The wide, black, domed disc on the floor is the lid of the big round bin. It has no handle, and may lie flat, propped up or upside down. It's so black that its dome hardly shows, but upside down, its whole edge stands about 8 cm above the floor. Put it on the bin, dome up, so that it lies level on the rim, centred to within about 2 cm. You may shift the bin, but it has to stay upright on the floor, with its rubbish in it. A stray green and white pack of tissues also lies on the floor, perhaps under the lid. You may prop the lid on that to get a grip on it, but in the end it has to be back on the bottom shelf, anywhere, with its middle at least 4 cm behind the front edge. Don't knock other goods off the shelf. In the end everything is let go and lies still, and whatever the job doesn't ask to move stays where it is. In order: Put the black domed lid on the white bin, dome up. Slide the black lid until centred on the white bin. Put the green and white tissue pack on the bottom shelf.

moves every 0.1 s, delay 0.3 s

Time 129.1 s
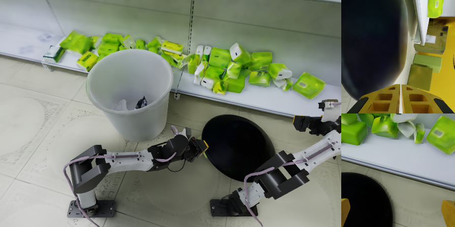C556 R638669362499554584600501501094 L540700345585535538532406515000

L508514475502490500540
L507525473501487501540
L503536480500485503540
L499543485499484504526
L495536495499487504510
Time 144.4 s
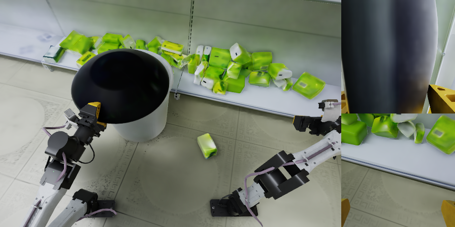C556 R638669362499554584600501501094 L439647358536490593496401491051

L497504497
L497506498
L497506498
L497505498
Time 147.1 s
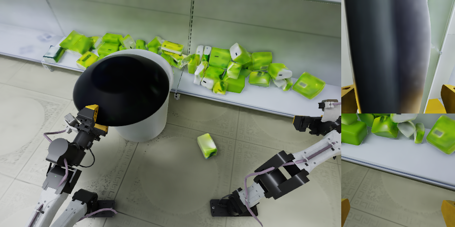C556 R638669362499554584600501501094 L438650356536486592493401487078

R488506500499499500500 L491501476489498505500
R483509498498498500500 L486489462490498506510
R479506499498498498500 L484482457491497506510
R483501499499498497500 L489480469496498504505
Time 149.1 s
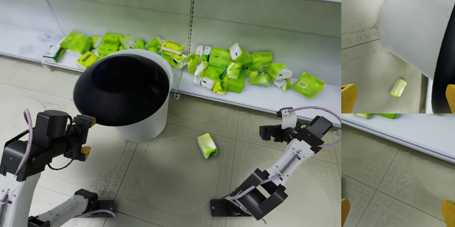C556 R607686360489565576599500514094 L430658336522577561528436571088

R475515497496499499500 L499495499519559545500
R476515497496500499500 L500495499519561547500
R476516497496500499500 L500496499519562547500
R476516496496500499500 L500495499519562548500
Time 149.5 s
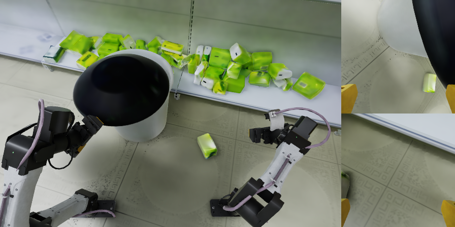C556 R598690360487568573598500518094 L431658336521578559574448542088

R476516496496500499500 L503496508514545534500
R477516497496500499500 L506496517510527521500
R477516497496500499500 L510496525506513510500
R477516497495501499500 L511497527503506505500
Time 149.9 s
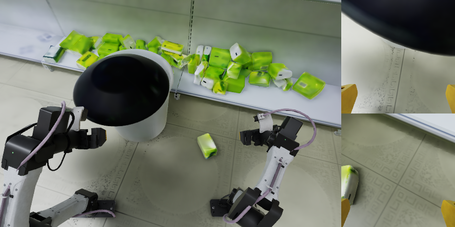C556 R589695360485570570598500522094 L430658336521578559598486484088

R477517497495501498500 L511496526502503502500
R478516497496501498500 L511495526502502501500
R479517497496502498500 L512494526503501500500
R479516497496502499500 L512492527504501499500
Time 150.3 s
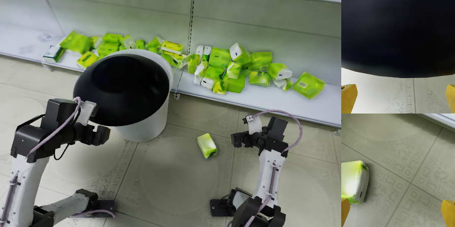C556 R579699359482573566597500526094 L432659345520578559595499468088

R480517497496502499500 L513493527503500499500
R480517497496502498500 L512493527
R480516497496502498500 L513492528
R480516497496502498500 L513492528503500499500
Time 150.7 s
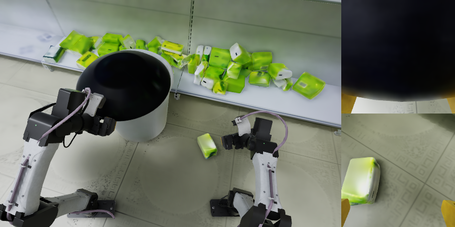C556 R570704359481576562596500529094 L436660353520579558594500467088

R481516497497502498500 L509492519503500499500
R480517497497502498500 L506492510503500499500
R481517497496502498500 L499492493504499499500
R482517498496502498500 L495491480504499499500
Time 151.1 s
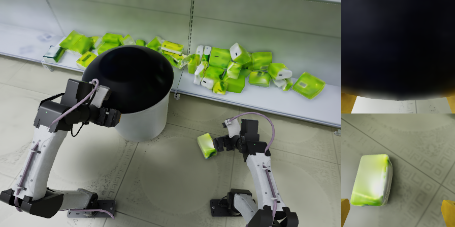C556 R562709358479579558594501533094 L439660361520579557594500466088

R487516499496503498500 L491485470508499497500
R491514499497503498500 L490483466510499496500
R495511499498503498500 L491485471509499496500
R497509499498503498500 L494490479507499496500
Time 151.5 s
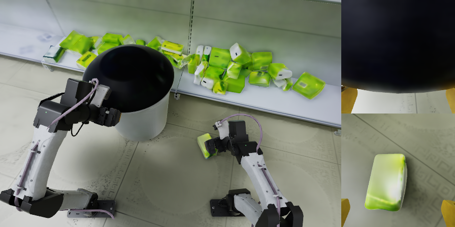C556 R553713358478580555593502536094 L438658360520578559594501466088

R497508499498503498500 L497495486505500497500
R497508499 L498497490504500497500
R497507500 L499496491504500497500
R498507500500501499500 L499496492504500498500
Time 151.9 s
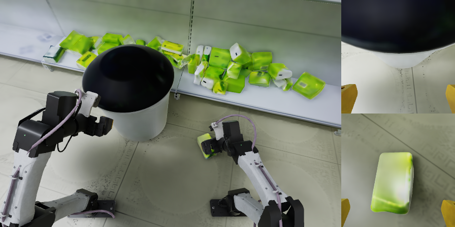C556 R550715357478582553594502535094 L435652350523570568594501466088

R499507499 L499497492503499498500
R499508498 L499498493503499498500
R498507498499501498500 L500498493503500498500
R498507499 L500498494503500498500
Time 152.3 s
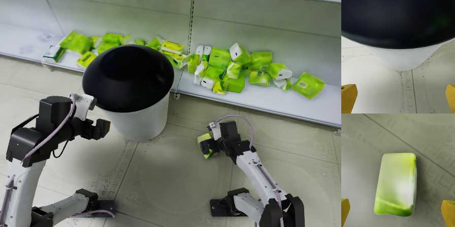C556 R549716357478582553594502535094 L434650347524566571594501466088

R500506499 L500500496
R501505500 L501502498
R502504500 L502504500
R502504500 L502504500
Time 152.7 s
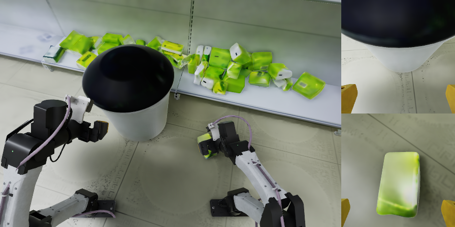C556 R547717357478583552593502536094 L433648345525563574594502466088

R502504500 L502504500
R502504500 L502503500
R502504499 L502502500
R501503499
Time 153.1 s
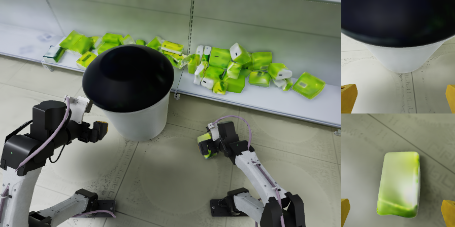C556 R547717357479583552594502535094 L433648345525562574594502466088

hold
hold
hold
hold
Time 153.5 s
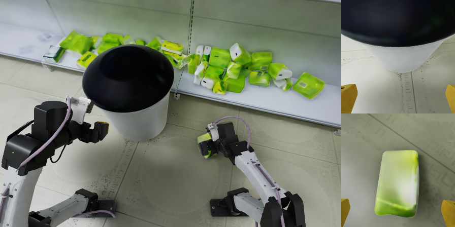C556 R548718357480583552594501534094 L434649345526562574594502466088

hold
R499509502
R499518505
R499526505498501500500
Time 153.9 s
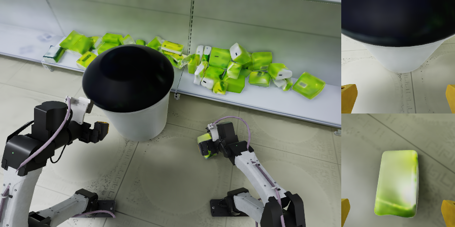C556 R548718357480583552594501534094 L434649345526562574594501466088

R499529505
R499528505
R500528505
R500528505499502500500
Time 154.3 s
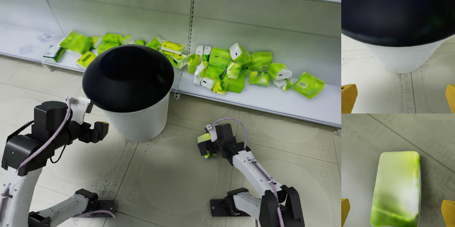C556 R547724359480582553594501534094 L434649345526562574594501466088

R500529505
R500529505
R500528504497502499500
R500518502
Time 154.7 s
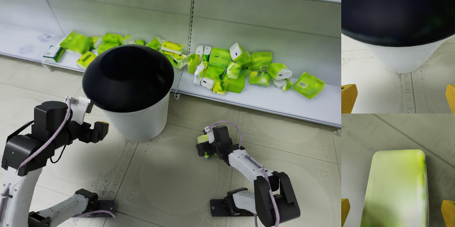C556 R546733362480582554594501533094 L434649345526562574594501466088

R501509500
R501501500500500500495
R500500501501500500495
R500500500500500500492
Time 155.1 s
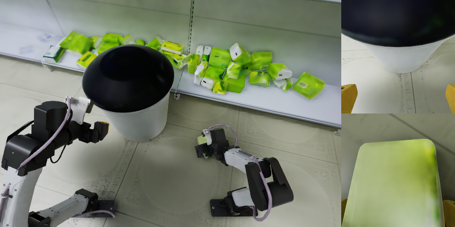C556 R546741364482583552595501531094 L434649345526562574594501466088

R501499500500500500492
R501500500500500500492
R500499500500500500492
R500499500500500500492
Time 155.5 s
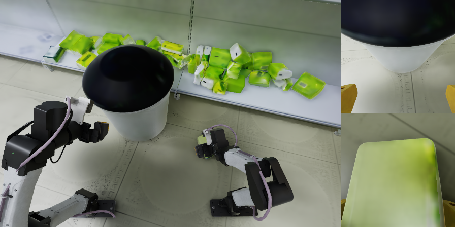C556 R546742364482583553595501531085 L434649345526562574594501466088

R500499500500500500492
R500499500500500500492
R500499500500500500492
R500499500500500500492
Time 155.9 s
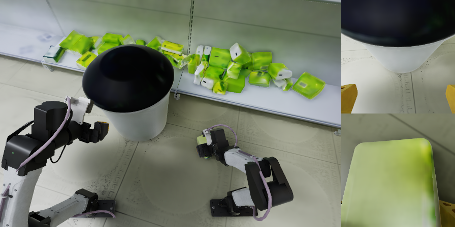C556 R546742364482583553595501531074 L434649345526562574594501466088

R500499501500500500495
R500499501500500500506
R500487501
R500475501
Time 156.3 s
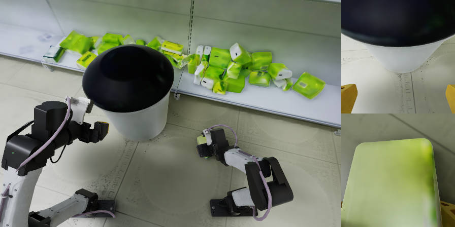C556 R546742364482583553595501531072 L434649345526562574594501466088

R499451504
R497430512506500502500
R495412520511500503500
R494432521511500503500
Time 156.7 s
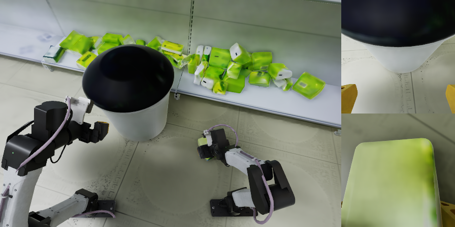C556 R548740360484587546595501531072 L434649345526562574594501466088

R495436517509500503500
R497460510505500502500
R497469511506500502500
R497479510507500502500
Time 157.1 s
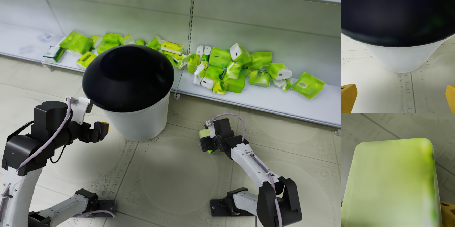C556 R547721362483585549595501531072 L434649345526562574594501466088

R498484508505500502500
R498484508505500502500
R498484508505500502500
R498486507505500501500
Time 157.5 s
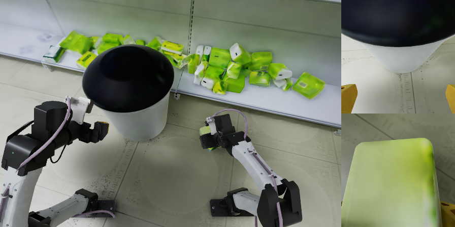C556 R547715362483586549595501531072 L434649345526562574594501466088

R499490505503500501500
R499495503
R499498502
hold
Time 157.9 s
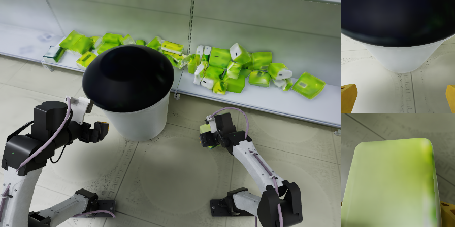C556 R547712363482584552595501531072 L434649345526562574594501466088

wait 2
R513498507500502500500
R526495515500505500500
R524496514500504500500
R525498514499503499500
